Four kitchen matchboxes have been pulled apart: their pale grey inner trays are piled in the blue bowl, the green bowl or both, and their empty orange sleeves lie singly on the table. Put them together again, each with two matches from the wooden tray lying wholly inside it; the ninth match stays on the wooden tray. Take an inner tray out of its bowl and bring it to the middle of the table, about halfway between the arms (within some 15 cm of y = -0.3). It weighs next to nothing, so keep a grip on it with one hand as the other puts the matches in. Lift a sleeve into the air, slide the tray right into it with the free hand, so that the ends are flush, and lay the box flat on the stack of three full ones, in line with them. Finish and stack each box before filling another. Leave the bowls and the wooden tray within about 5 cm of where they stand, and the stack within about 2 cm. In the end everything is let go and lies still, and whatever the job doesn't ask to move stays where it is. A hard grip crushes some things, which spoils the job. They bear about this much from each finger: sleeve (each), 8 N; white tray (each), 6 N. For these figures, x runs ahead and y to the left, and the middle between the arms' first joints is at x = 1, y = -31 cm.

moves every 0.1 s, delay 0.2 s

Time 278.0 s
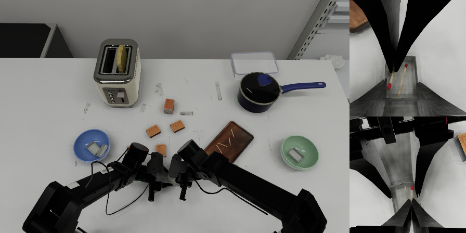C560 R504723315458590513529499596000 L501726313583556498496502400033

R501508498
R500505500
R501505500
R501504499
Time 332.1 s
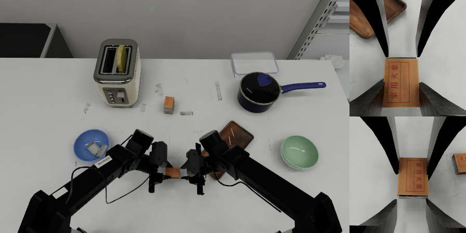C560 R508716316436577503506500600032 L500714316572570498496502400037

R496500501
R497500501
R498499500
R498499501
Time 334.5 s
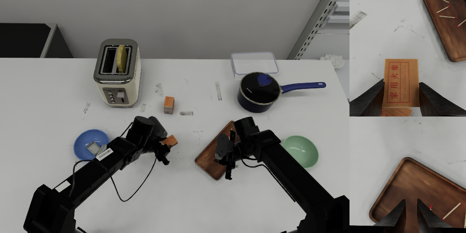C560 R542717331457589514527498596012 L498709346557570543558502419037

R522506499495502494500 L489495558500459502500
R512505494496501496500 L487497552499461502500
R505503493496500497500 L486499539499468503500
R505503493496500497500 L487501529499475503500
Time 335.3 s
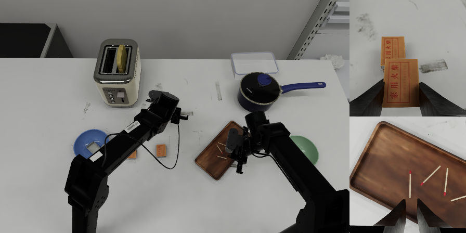C560 R554719334467594513532499595012 L498706377515570569597501477037

R502501497 L491501503501496504500
L491501503501496504500
L493502502500497503500
L496501501
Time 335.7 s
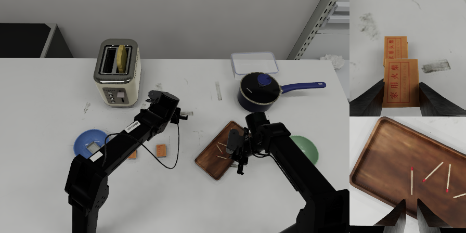C560 R555720333468594511533500595012 L497706377513570570598503479037

L498501501
hold
hold
hold
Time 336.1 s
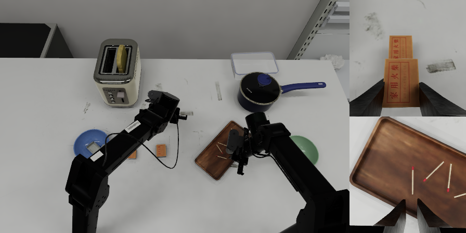C560 R555720333468594511532500595012 L496706377511571570598505480037

hold
L502501510
L504501521
L505504529
L505506532
L505511522
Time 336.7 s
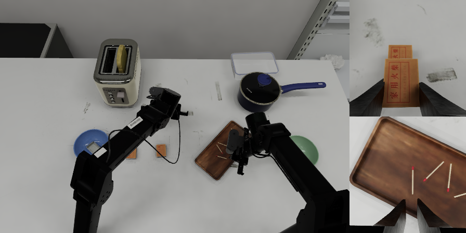C560 R555720333468594511533500595012 L497706383510570571598505481037

L503515512
L502511504
L503505502
L503501501
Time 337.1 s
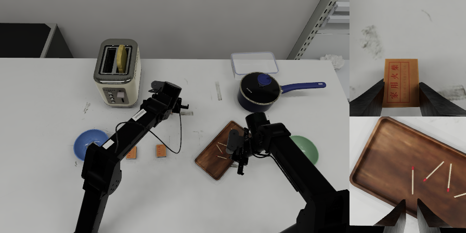C560 R555719333468594511533500595012 L498711390509571570598505482037

L503502501
L502503500
L502503500
L502503499500502500514
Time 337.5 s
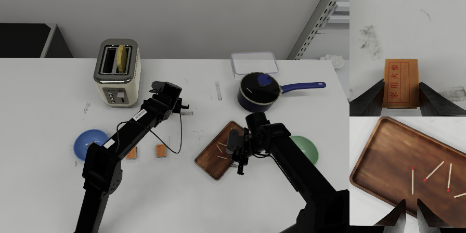C560 R555719333468594511532500595012 L498711391509571570598505482037

L502503499500502500514
L501503499500501500509
hold
hold
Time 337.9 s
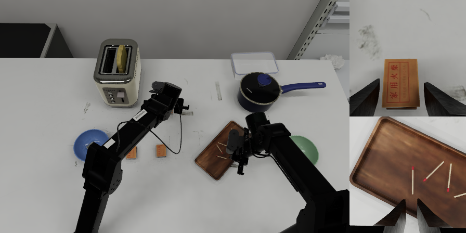C560 R555719333468594511532500595012 L498712391510571570598505481049

hold
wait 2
L495492489498505500500
L490485478497511500500
L475484470494524502500
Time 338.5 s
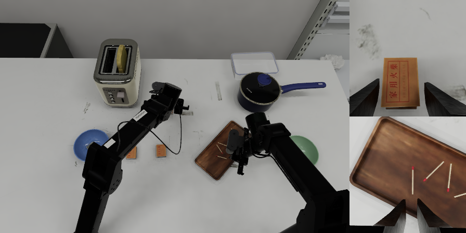C560 R555720333468594511533500595012 L498712390511571570598505480049

L462490467491535504500
L453499467489542507496
L453504465489545508500
L455506463490547509500
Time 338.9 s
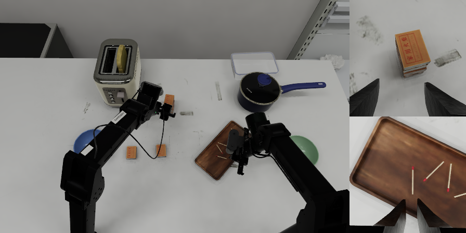C560 R555720333468594511533500595012 L487706380529576558587504452049

L454505462491547510500
L453503464493547511500
L453505463493547511500
L452505462494548512500
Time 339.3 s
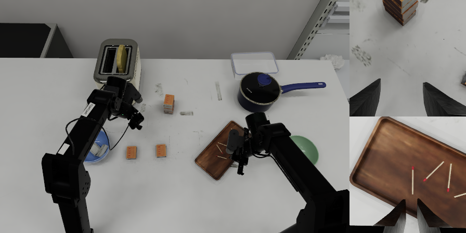C560 R555720333468594511533500595012 L467707369543586528549504413046

L452503461496548511500
L450503462498547512500
L449503463499547512500
L451502467501544511500
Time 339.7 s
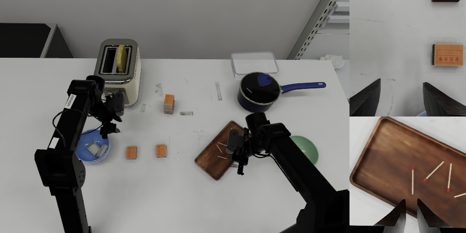C560 R555720333468594511533500595012 L448708358537593501495503400046

L454501468502542510500
L465500473502533507500
L474500479501526505500
L488500487500514502500
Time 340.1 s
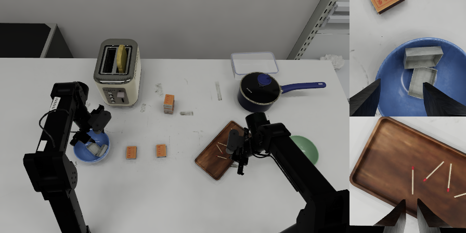C560 R555720333468594511532500595012 L430709348521597489446502416046

L495500492499506501500
L500499494
L501499494
L501499494497500499500
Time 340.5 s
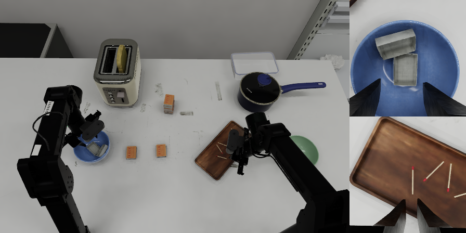C560 R555720333468594511532500595012 L425709346516598489432502427046

L501499494497500499500
L501499494497500499500
L501499497
hold
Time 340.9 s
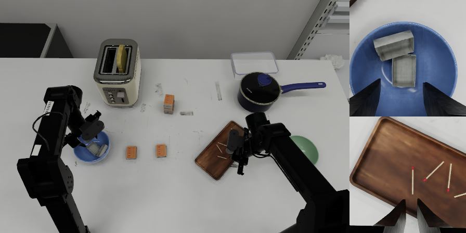C560 R555720333468594511532500595012 L425709345516598487432501427046

hold
hold
hold
L500510500500500501500
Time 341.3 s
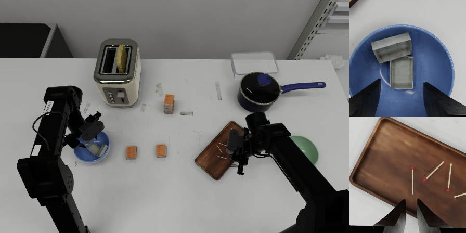C560 R555720333468594511532500595012 L425709344516598486432501427046

L500520500501500502500
L500529502501500503500
L498531504503500505500
L498527503502500504500
L498522503502500503500
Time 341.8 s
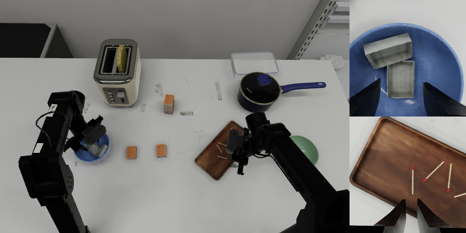C560 R555720333468594511532500595012 L425716344515598485431500427046

L499512503
L499506502
L499502501
L499502500
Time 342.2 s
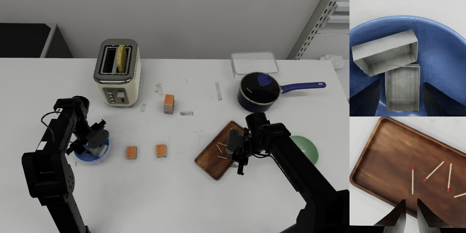C560 R555720333468594511532500595012 L425723344513598487431500428046

L499502500500500501484
L499502500500500501484
L499502499500500501491
hold
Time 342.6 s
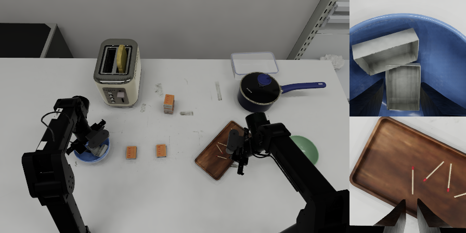C560 R555720333468594511532500595012 L425723344513598488431500428036

hold
hold
hold
hold
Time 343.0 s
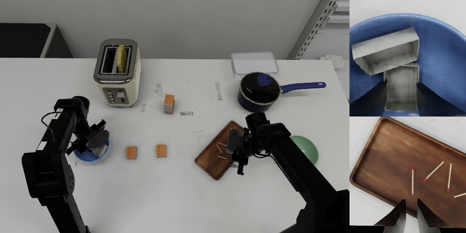C560 R555720333468594511532500595012 L425723344512599488431500428033

L497498502
L494496504
L492492505
L490488506
L494473504
L497460502
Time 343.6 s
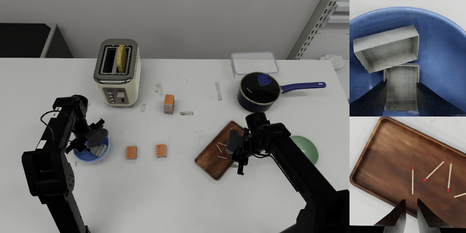C560 R555720333468594511533500595012 L423722345512598487432498427033

L518455492500495499500
L537457482499490499500
L558471476499486498500
L566486474500484497500
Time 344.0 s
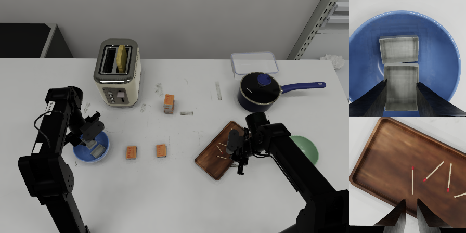C560 R555720333468594511533500595012 L424710345511599488434498425033

L568500473500482497500
L568504475501481497500
L568506477502480496500
L568508477502480496500
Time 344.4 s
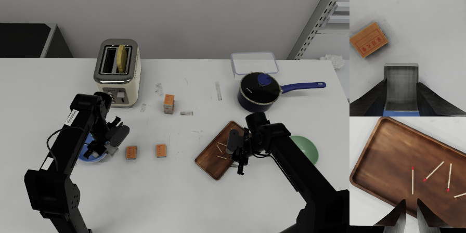C560 R555720333468594511533500595012 L448706335512599489447497416033

L568509478502481496500
L569510478501481496500
L569510478501480496500
L569511477501480496500
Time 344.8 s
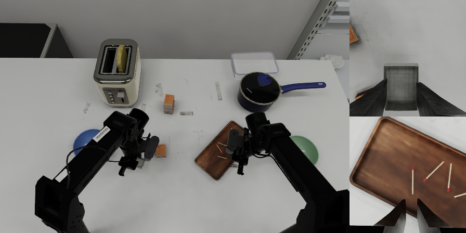C560 R555720333468594511533500595012 L473711324514599493464498407033

L563515480502481497500
L557517483502482497500
L537521491502487497500
L520523498501492497500
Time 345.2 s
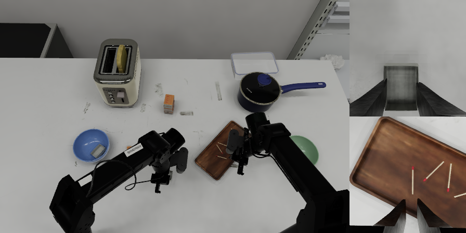C560 R555720333468594511533500595012 L496717314516599497484499401033

L509513504501496497500
L507502505502499497500
L506495504502500497500
L504496503
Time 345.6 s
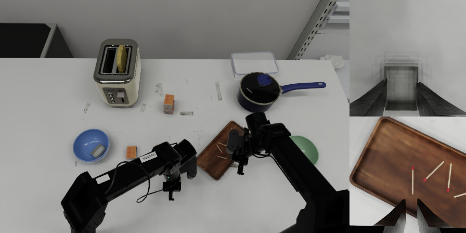C560 R555720333468594511533500595012 L502725312516599498492500400033

L504496503
L504496503
L504496502
L503496502
L502497501
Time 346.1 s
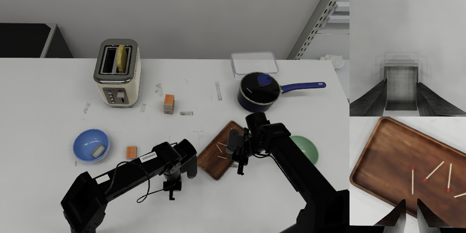C560 R555720333468594511533500595012 L503725312517599499492501400033

L502498501
L502499500
hold
hold
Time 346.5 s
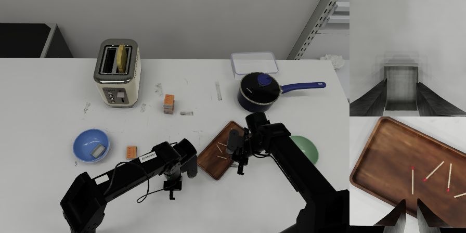C560 R555720333468594511532500595012 L503725312518598500492501400033

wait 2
R494505502 L499503500
R489509504 L498506499
R485515506 L498506499
R484518507 L498505498
R488517505499500500500 L499503499500499500521
R493515503 L498503498499499500521
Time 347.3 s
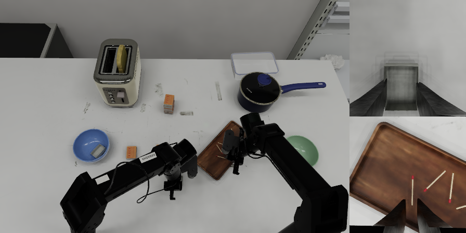C560 R551723335468594511532499595012 L504725313519598500492502400033

R500512501 L497501498499500494513
R503509499 L496499498499500487500
R503506499 L497498501499500478500
R503505499 L499499501500501471500
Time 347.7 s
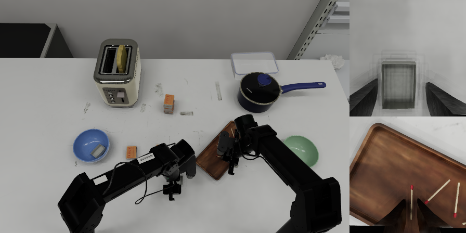C560 R549727335467594511532500595012 L503726312523597500494501400052

R503505499499500498488 L500500501500501468500
R503505499499500498488 L502498502501502467500
R503505499 L502497502501502468500
R503504499 L502496501501502470500
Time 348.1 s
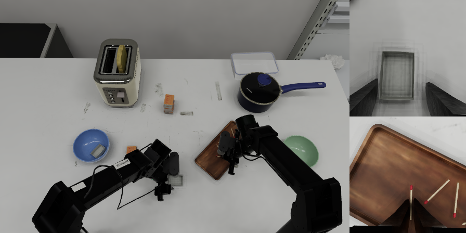C560 R548727336466593512532500595002 L501726312555584498497500400052

R497493496 L502497501501502476500
R492482494 L502498501501501482500
R472479484500499501500 L502499501501501490493
R454480477502499505500 L501500500501501496493
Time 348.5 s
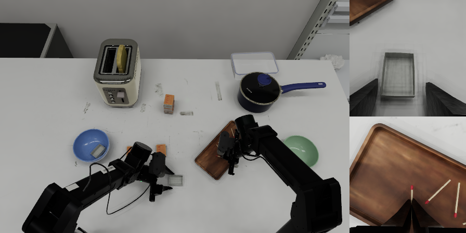C560 R548727335468594511531500595000 L501726312579561498496502400052

R443488472501500506500 L501500499500500499495
R441493472501501506500
R441494473501501506500 L499501499500500500485
R441494473502501506500 L499502499500500500485
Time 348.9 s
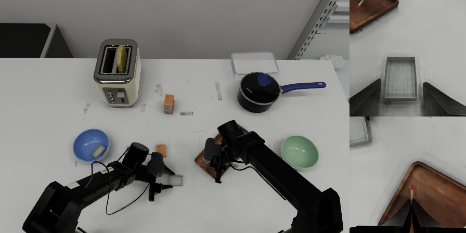C560 R532722326465593510528500596000 L501726313583556498496503400046

R446494476502502506500 L500501499500500500491
R451495479502502506500
R465502487501502504500
R476507493500501503500
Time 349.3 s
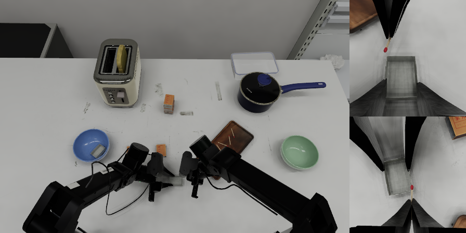C560 R511721315460591512527499596000 L501726312583556498496503400033

R488504499
R494500500
R497498501
R497498501
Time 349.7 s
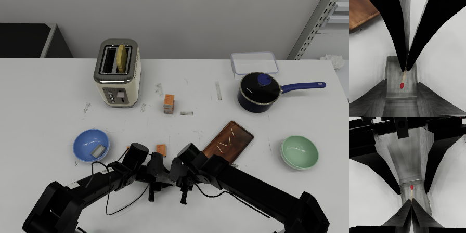C560 R504724312459590512528500596000 L501726312583556498496503400033

R497497501
R497497501
R497497501
R498497500
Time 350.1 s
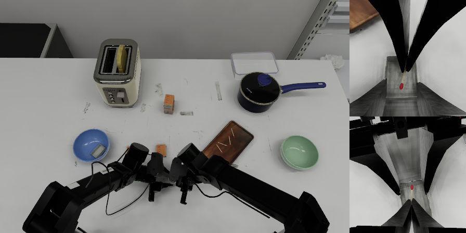C560 R504724312459590512528500596000 L501726312583556498496503400033

R498498500
R498498500
R499498500
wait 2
R501503500
R503508501
R504511501
R503511500
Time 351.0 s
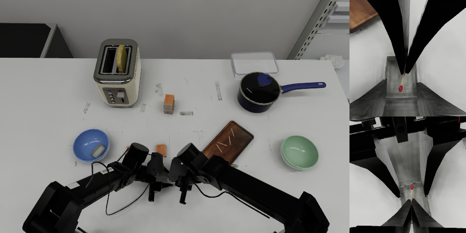C560 R504724312458590513528500596000 L501726312583556498496503400033

R501509500
R501508499
R502507499
R502505499
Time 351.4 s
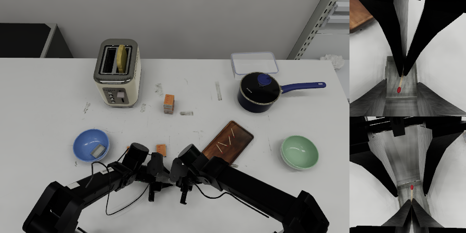C560 R504726312457589513528499596000 L501726312583556498496503400033

R502504499500500499514
R502504499500500499511
R502504499500500499508
R501503499
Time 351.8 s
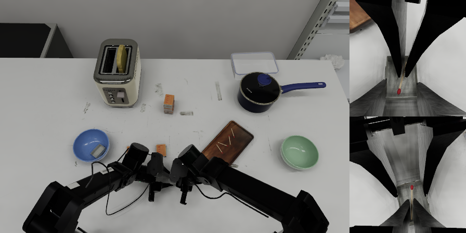C560 R504726312457589513528499596007 L501726312583556498496503400033

R501502500
hold
R512490505500505499500
R523480509499511498500
